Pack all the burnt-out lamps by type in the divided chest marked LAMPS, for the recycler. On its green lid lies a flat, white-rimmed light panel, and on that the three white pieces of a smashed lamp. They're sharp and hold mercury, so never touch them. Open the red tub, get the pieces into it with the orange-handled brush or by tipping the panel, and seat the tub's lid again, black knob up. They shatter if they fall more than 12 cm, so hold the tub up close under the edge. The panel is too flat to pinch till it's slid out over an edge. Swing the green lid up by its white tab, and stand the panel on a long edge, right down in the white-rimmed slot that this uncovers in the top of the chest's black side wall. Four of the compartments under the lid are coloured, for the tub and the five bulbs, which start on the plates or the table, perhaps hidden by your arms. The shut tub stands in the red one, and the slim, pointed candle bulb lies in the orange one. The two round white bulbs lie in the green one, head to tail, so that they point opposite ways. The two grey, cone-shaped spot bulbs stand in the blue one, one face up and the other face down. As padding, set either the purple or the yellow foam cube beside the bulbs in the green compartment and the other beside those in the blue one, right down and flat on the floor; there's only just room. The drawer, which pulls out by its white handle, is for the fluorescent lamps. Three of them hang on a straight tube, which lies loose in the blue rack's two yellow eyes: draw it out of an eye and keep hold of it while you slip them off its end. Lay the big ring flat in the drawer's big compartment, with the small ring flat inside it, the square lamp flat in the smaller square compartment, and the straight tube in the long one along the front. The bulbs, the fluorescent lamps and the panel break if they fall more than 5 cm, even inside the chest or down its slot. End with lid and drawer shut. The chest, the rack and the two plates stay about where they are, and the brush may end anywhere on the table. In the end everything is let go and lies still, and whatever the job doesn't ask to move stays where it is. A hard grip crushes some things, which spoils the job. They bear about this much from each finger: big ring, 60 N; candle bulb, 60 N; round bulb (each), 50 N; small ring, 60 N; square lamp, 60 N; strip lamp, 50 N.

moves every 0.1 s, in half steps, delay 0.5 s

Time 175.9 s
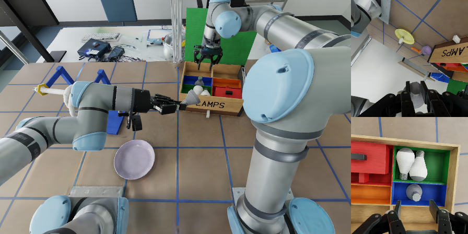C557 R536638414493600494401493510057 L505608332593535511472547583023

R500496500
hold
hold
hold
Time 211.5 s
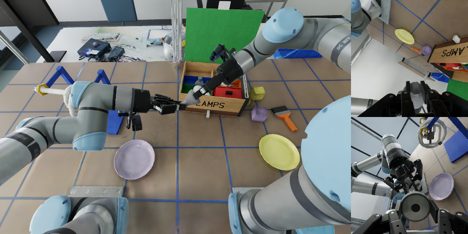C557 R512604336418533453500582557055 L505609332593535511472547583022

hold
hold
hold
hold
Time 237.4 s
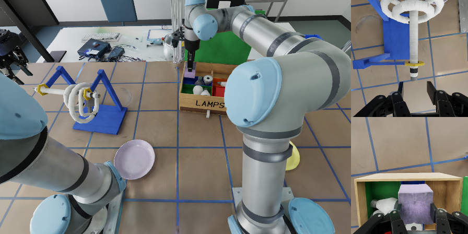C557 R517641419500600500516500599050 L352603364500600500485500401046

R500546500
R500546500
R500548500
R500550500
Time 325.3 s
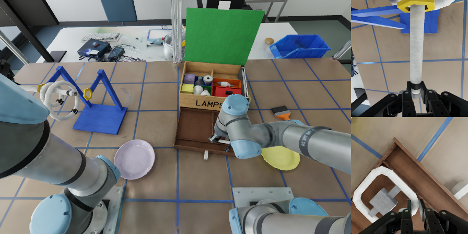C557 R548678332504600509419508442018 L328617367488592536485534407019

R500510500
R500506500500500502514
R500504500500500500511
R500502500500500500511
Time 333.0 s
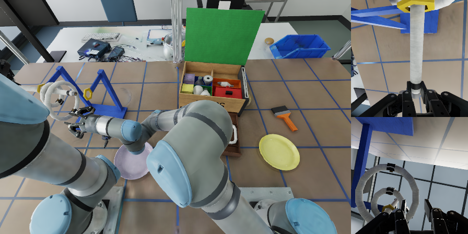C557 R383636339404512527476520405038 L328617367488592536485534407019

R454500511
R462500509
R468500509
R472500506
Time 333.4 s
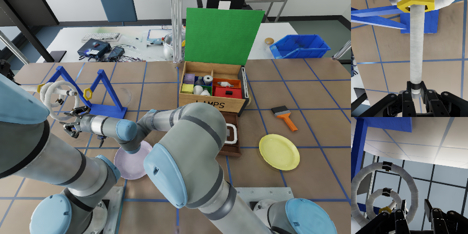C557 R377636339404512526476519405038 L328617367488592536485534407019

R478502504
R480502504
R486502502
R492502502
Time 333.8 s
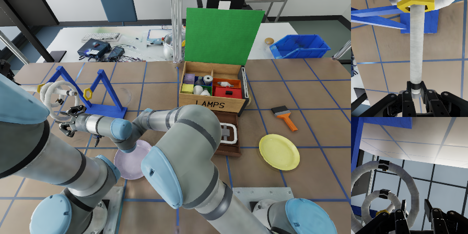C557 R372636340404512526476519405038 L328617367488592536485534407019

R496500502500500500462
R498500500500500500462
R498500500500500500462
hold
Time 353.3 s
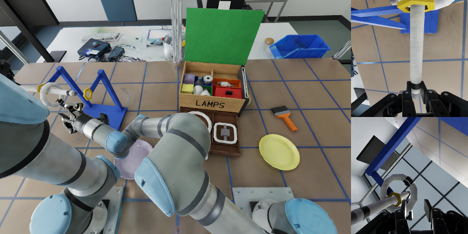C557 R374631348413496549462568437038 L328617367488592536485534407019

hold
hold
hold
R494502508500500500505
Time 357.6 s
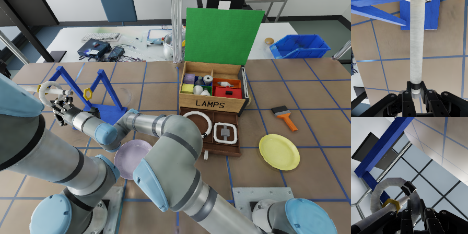C557 R363629354412497548463568436018 L324617368488592536485534407019

L450500509
L450500507
L454500507
L454500507
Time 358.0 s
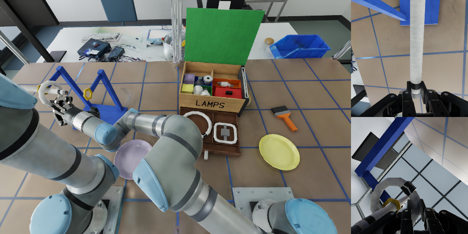C557 R363629354412497548463568437018 L318617369488592536485534407019

L452500507
L452500507
L450500507
L450500507
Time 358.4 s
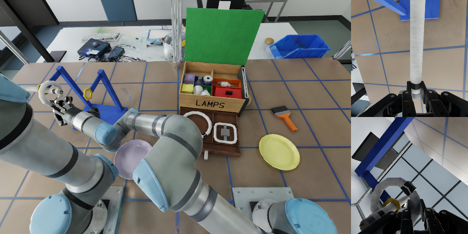C557 R363629354412497548463568437018 L312617370488592536485534407019

L448500507
L452500507
L452500507
L452500507
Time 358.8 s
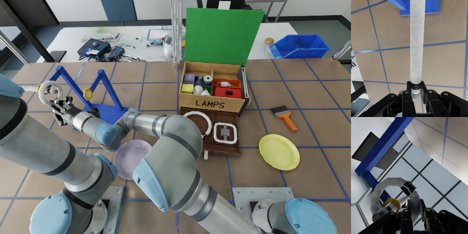C557 R363629354412497548463568437018 L307617370488592536485534407019

L452500509
L450500509
L450500509
L450500507
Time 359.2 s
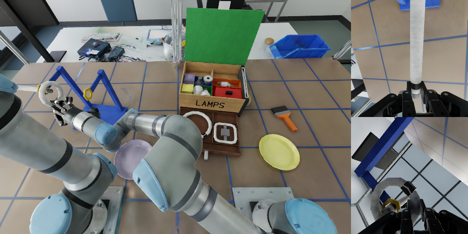C557 R363629354412497548463568437018 L301617371488592536485534407019

L452500507
L452500507
L452500507
L460500507
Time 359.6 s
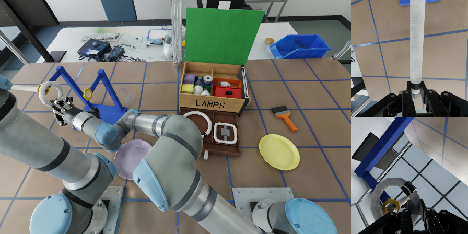C557 R363629354412497548463568437018 L295617372488592536485534407019

L466500505
R510502494 L478500502
R520504486 L486500502
R530506479 L492500500
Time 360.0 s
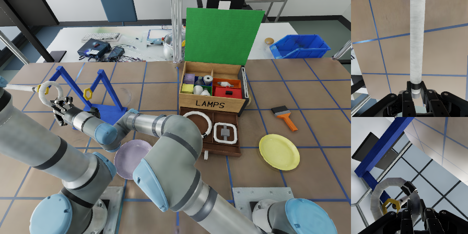C557 R363629354412497548463568437018 L290617373488592536485534407019

R536504475 L496500500
R540504473
R540506471
R532504477
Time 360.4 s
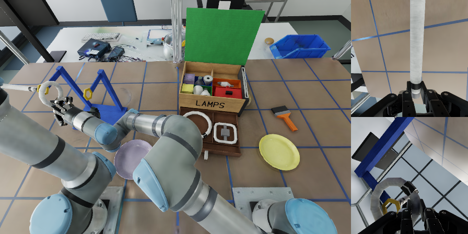C557 R363630354412497548463568436018 L285617374488592536485534407019

R534502477 L498490500
R536500477 L498478500
R538500477 L500468500
R540500477 L500462500
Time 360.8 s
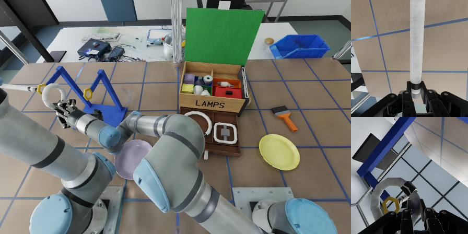C557 R366631352412497548463568436018 L285617374488592536485534407019

R540500479 L500460500
R540500479 L500458500
R536500481 L502462500
R534498483 L502464500
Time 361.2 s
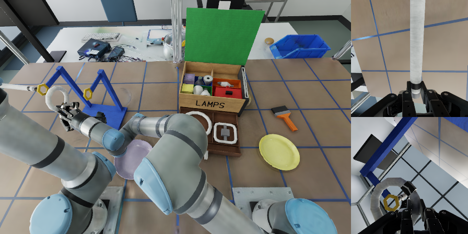C557 R371632349412497548463568436018 L285616374488593536486534407019

R532498485 L502466500
R530496487 L502468500
R526496490 L502472500
R524496492 L502474500
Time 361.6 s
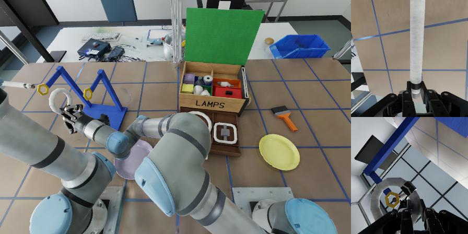C557 R375632346412497548463568436018 L284612374488593536486534407019

R522496492 L502476500
R520496492 L502478500
R518496494 L500480500
R516496494 L500480500
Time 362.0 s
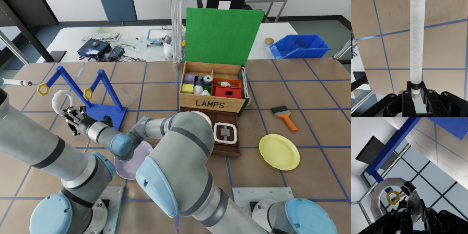C557 R379632344412497548463568436018 L284609374488593536486534407019

R516496496 L500482500
R514496496 L502484500
R512496496 L502486500
R512496496 L502486500
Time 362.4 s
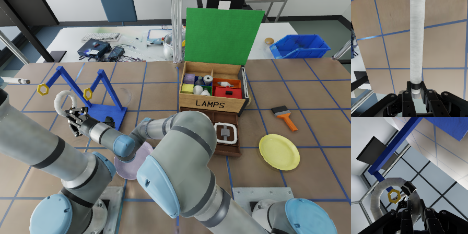C557 R382632343412497548463568436018 L285606374488593536486534407019

R510496496 L502486500
R510496496 L502488500
R510496498 L502488500
R510496498 L502488500
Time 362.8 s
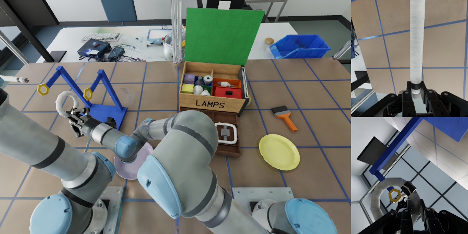C557 R383632342412497548463568436018 L284604374488593536486534407019

R510496498 L502488500
R510496498 L502488500
R510496498 L502488500
R510496496 L502488500
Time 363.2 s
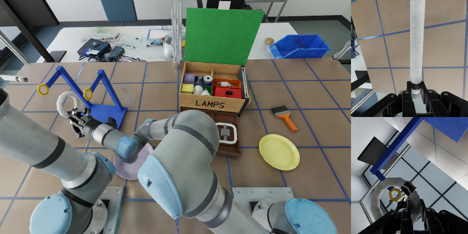C557 R384632342412497548463568436018 L284603374488593536486534407019

R510496496 L502488500
R508496498 L502490500
R506496498 L502492500
R504496500 L502494500
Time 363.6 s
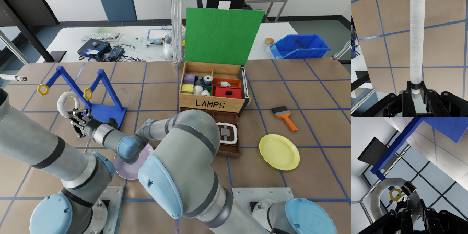C557 R385632341412497548463568436018 L284602374488593536486534407019

R502496500 L502494500
R502496500 L502496500
hold
hold
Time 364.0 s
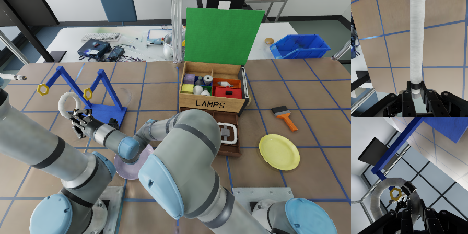C557 R386632341412497548463568436018 L284601374488593536486534407019

hold
hold
hold
hold
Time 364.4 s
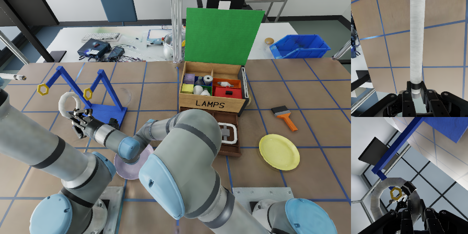C557 R387632341412497548463568437018 L285601374488593536486534407019

R502502504500502498490
R510506518496504492490
R527514534490510482490
R549526553481516468490
R575538567473522456490
R607554572467526445490
R641568568461530435490
R677584557459532427490
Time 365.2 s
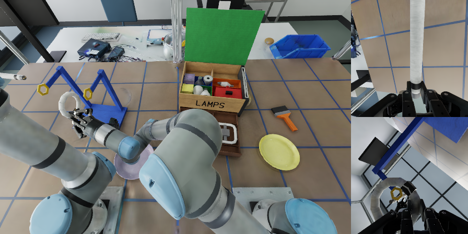C557 R387632341412497548463568436018 L285600374488592536485534407019

R709594536457534421490
R736604514455532417490
R690582501465524437490
R702582481465522437490
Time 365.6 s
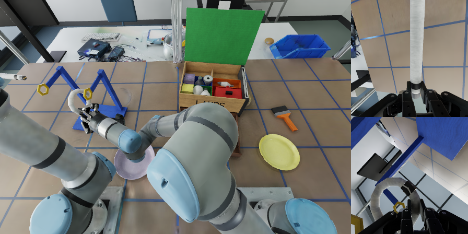C557 R395636349418517554469567432018 L285601374488592536485534407019

R707580464467520439490
R717580450467520439490
R715576442467518441490
R691564441471516448490
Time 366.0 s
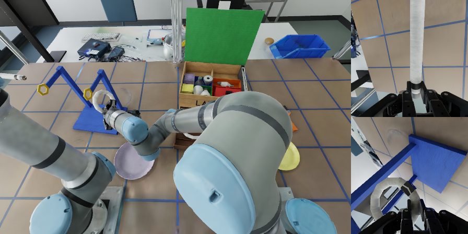C557 R417646355436550558480562424018 L285601374488592536485534407019

R647548449479512462490
R597532464486506474490
R558520479492504486490
R530512489496502492490
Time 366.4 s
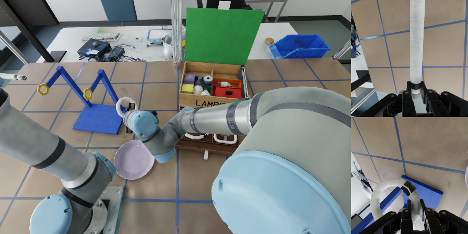C557 R442656351457572554488555417018 L285601374488592536486534407019

R516506496
R508504498
R504502498
hold
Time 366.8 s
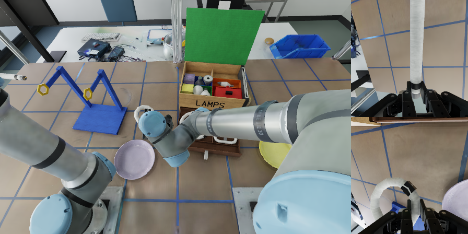C557 R461662345473583549492548413018 L285601374488592536486534407019

hold
hold
R534510509498502492490
R622534526490512472490
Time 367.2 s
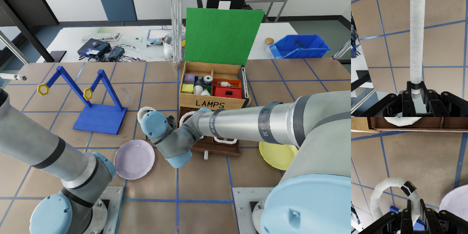C557 R463663344476585548493547412018 L285601374488592536486534407019

R737560536477522448490
R721554532479520452490
R790564515469524441490
R722546504475518454490
R748546484467520451490
R716538474469516457490
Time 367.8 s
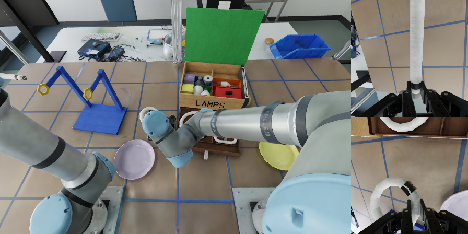C557 R469665345480586547493546412018 L285601374488592536486534407019

R662526477475512468490
R606516482484508478490
R558508489492504488490
R528504496496502494490
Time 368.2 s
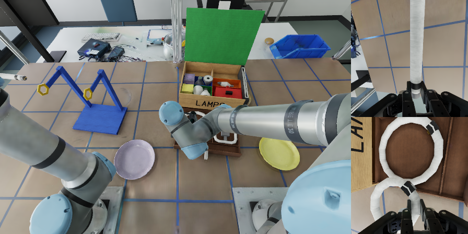C557 R499672349505592538495538408018 L285601374488592536486534407019

R514502498
R506502500
hold
hold
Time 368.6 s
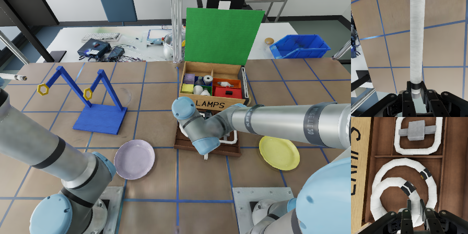C557 R520675346520594527494529404018 L285601374488592536486534407019

hold
hold
R498510506
R498520512
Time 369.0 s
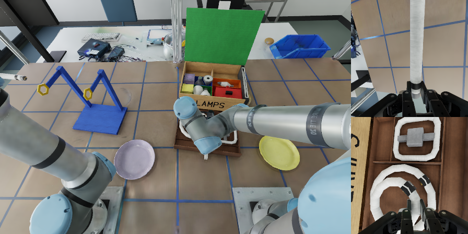C557 R523676345522594526494528404018 L285601374488592536486534407019

R500530518502500498490
R500536522
R500538524
R500534520
R500530514
R500524508
R500520506
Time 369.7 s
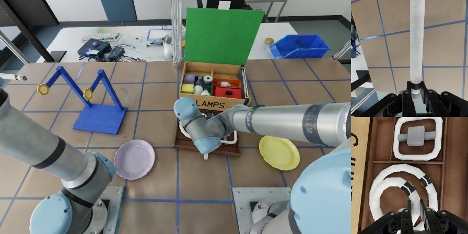C557 R523677346522594526494528404018 L285601374488592536486534407019

R500514504
R500510502
R500506500500500500514
R500504500500500500511
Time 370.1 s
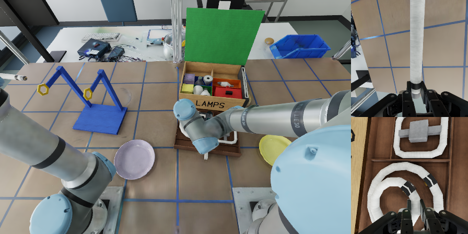C557 R523682349523594527494529404018 L285601374488592536486534407019

R500502500500500500511
R500500500500500500511
R500500500500500500506
hold
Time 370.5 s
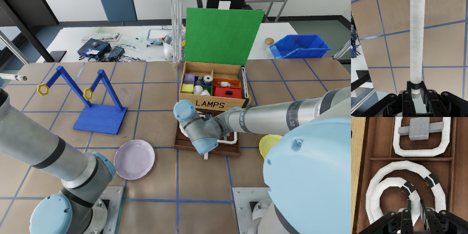C557 R523684349523594527494529404018 L285601374488592536486534407019

hold
hold
hold
hold
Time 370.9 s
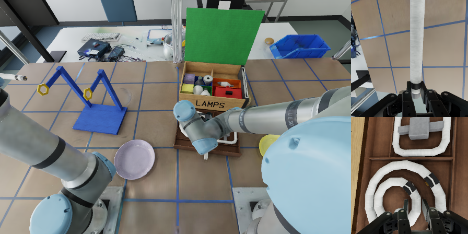C557 R523684349523594527494529404029 L285601374488592536486534407019

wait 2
R500460500
R500418500502502500500
R500380500506502506508
R498352502510502512508
R498340502514502516515
R498334502516502520515
R498330502518502522516
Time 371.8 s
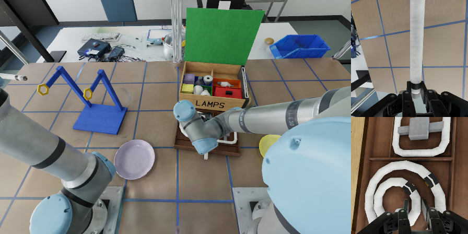C557 R523683349523594527495529404029 L285601374488592536486534407019

R498330502520502522515
R498328502520502522517
R498328500520502522516
R498370500514502518509
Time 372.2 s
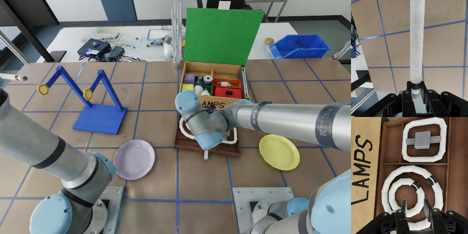C557 R523667349520593530493532405037 L285601374488592536486534407019

R498410500510500512507
R498448500506500508500
R498472500
R498486500
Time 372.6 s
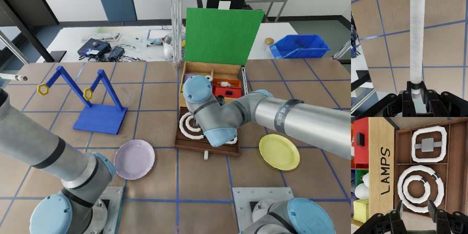C557 R523647350512592537489538408052 L285601374488592536486534407019

R498492502
R498496502
hold
hold
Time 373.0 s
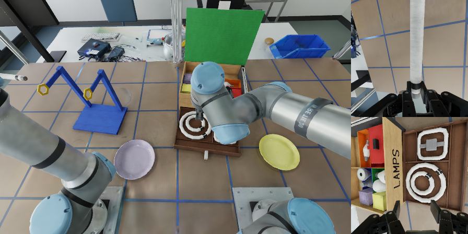C557 R523635350507591541486542410060 L285601374488592536486534407019

hold
hold
R500498504
R498490520
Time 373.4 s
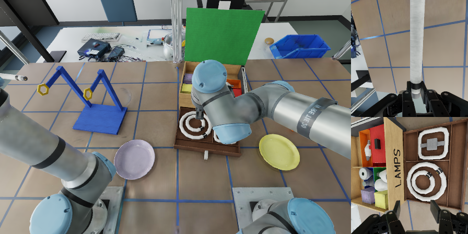C557 R523633350506591542486542411060 L285601374488592536486534407019

R495474544
R493456572
R492436602
R492418632
R495402658
R501388680498500500500
R509378698
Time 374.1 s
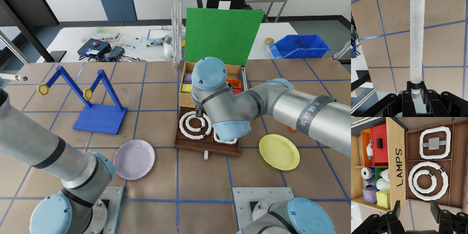C557 R522632352506590542486543411060 L285601374488592536486534407019

R520372712
R532370719
R544370721
R558372719
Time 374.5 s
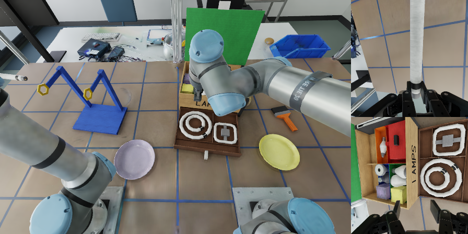C557 R521622367506590542486543411060 L285601374488592536486534407019

R570376713
R580384703
R589392688
R595402672
